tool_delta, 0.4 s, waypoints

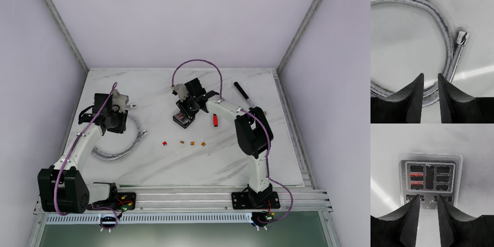R 11 886 575, -48 80 37, 64 3 77, 26. L -275 827 461, 14 83 54, 97 0 -25, 22. Camera 945, 1 86 50, 100 -1 0

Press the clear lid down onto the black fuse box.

R492498491498497501499 L499501500500500500501
